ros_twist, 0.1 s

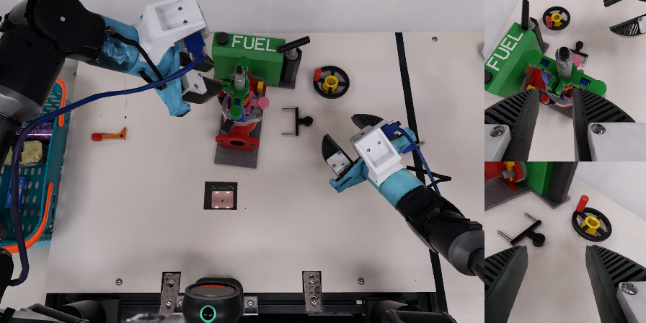R 351 -210 87, 79 36 -49, 53 -80 27, 53. L 391 41 228, 21 -61 -76, -95 -32 0, 31. Camera 106 -15 709, 28 1 -96, 0 -100 -1

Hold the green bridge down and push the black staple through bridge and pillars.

right_twist: {linear: {x: 0.046, y: 0.000, z: -0.078}, angular: {x: 0.37, y: 0.19, z: 0.60}}
right_gripper: {position: 0.052}
left_twist: {linear: {x: 0.003, y: 0.006, z: -0.001}, angular: {x: -0.02, y: 0.02, z: 0.03}}
left_gripper: {position: 0.031}
